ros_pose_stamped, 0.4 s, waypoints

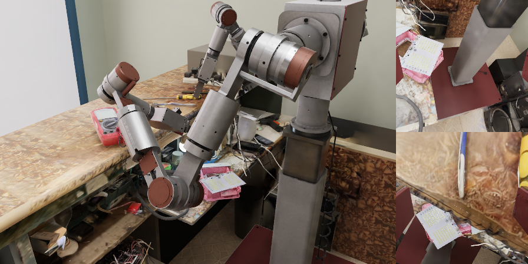R 428 62 399, 32 17 -93, 48 -88 1, 69. L 297 310 351, -37 -73 -58, -93 27 25, 84. Camera -296 1150 824, 50 -76 -42, -83 -55 0
right_pose: {position: {x: 0.4278, y: 0.0620, z: 0.3993}, orientation: {x: -0.951, y: -0.246, z: -0.180, w: 0.044}}
right_gripper: {position: 0.0695}
left_pose: {position: {x: 0.2973, y: 0.3097, z: 0.3515}, orientation: {x: 0.577, y: -0.675, z: 0.178, w: 0.424}}
left_gripper: {position: 0.0840}

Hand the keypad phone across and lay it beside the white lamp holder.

right_pose: {position: {x: 0.4275, y: 0.0621, z: 0.3993}, orientation: {x: -0.952, y: -0.244, z: -0.182, w: 0.043}}
right_gripper: {position: 0.0702}
left_pose: {position: {x: 0.2539, y: 0.3080, z: 0.3360}, orientation: {x: 0.556, y: -0.623, z: 0.226, w: 0.501}}
